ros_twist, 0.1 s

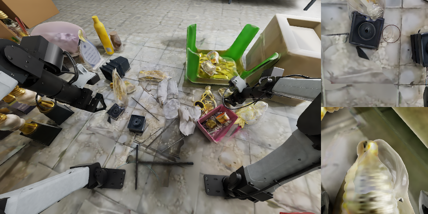R 448 -375 30, 51 30 -80, 70 -70 18, 89. L 255 291 198, 24 -7 -97, -26 -97 1, 97. Camera 53 4 541, 50 5 -87, 5 -100 -2

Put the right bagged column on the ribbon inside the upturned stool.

right_twist: {linear: {x: 0.001, y: 0.004, z: -0.005}, angular: {x: 0.00, y: 0.00, z: 0.00}}
right_gripper: {position: 0.084}
left_twist: {linear: {x: 0.000, y: 0.000, z: 0.000}, angular: {x: 0.00, y: 0.00, z: 0.00}}
left_gripper: {position: 0.098}
